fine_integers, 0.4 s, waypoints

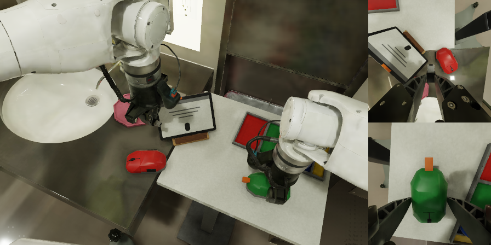R 375 -235 39, 0 1 -100, 100 -7 0, 62. L 469 88 134, 0 0 -100, -94 35 0, 17. Camera 85 -56 705, 56 8 -83, 15 -99 0
37530,-23468,3915,-22962,-21358,-82,6207,46938,8765,13402,17882,-25828,-23,1713

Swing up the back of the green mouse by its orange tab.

37598,-23713,2978,-23254,-21045,-85,2073,46911,8736,13397,17884,-25793,-1,0
